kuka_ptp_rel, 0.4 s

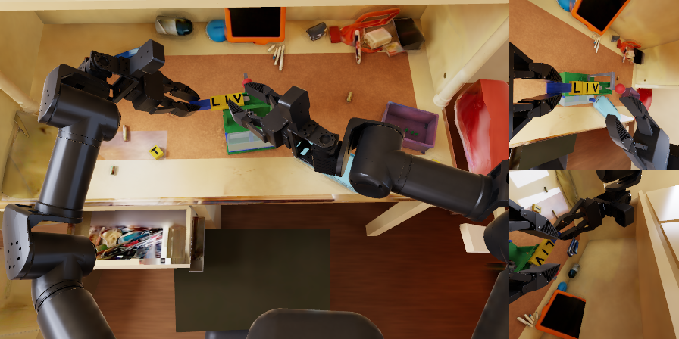R joints -81 -39 87 -107 -84 12 -21, 570 80 245, 66 70 -26, 73 -69 0, 46. L joints -66 39 -44 -68 12 27 -84, 595 194 176, 9 -71 -70, -99 -13 0, 20. Camera 150 58 974, 33 -1 -94, -2 -100 0

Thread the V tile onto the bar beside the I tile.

L: PTP_REL {A1 0.04, A2 -0.30, A3 -0.12, A4 0.54, A5 -0.10, A6 -0.43, A7 0.15}
L: GRIP(0.0)
